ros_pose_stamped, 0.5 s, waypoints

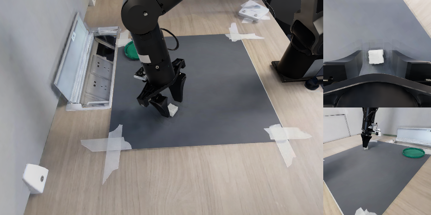R 343 106 29, -24 20 -95, 64 76 -1, 47. Camera 377 412 430, -2 -60 -80, -100 7 -2
pose: {position: {x: 0.3432, y: 0.1059, z: 0.0291}, orientation: {x: -0.339, y: -0.927, z: -0.051, w: 0.149}}
gripper: {position: 0.0472}

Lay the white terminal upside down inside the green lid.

pose: {position: {x: 0.3440, y: 0.1020, z: 0.0147}, orientation: {x: -0.338, y: -0.925, z: -0.058, w: 0.161}}
gripper: {position: 0.0461}
